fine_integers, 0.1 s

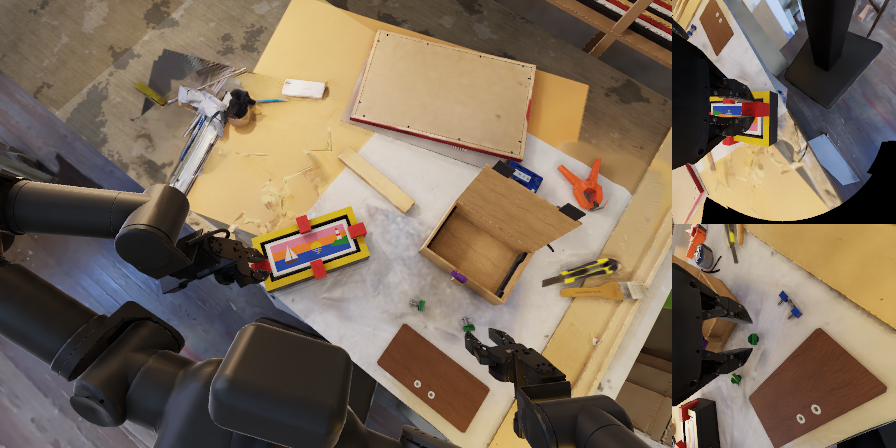R 275 -367 55, 34 18 -92, -47 88 0, 49. L 236 171 118, 19 -23 -95, 76 65 0, 29. Camera 158 -38 957, 27 9 -96, 36 -93 1
27520,-36706,5550,-6667,26688,1345,4916,23638,17102,11796,12015,25969,-1842,2927

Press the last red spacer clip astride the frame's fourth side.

27515,-36687,5536,-6646,26692,1351,4818,23607,17103,11230,11989,25909,-1887,0
